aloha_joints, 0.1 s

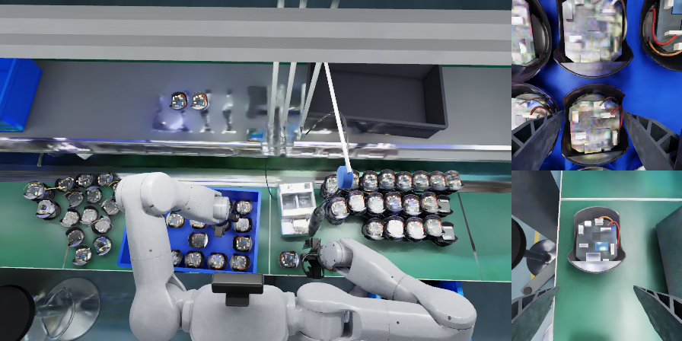R joints -68 9 18 -135 17 19 32, 154 -219 47, 0 35 -94, 100 0 0, 79. L joints 154 81 -111 -114 -87 22 -5, 293 115 25, 0 0 -100, -100 4 0, 64. Camera 71 -45 1254, 35 2 -94, 2 -100 -1
[2.687, 1.418, -1.935, -1.982, -1.526, 0.392, -0.092, 0.77, -1.183, 0.157, 0.322, -2.359, 0.297, 0.339, 0.557, 0.96]

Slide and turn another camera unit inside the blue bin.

[2.689, 1.418, -1.934, -1.982, -1.524, 0.391, -0.087, 0.64, -1.178, 0.209, 0.321, -2.342, 0.309, 0.280, 0.566, 0.97]
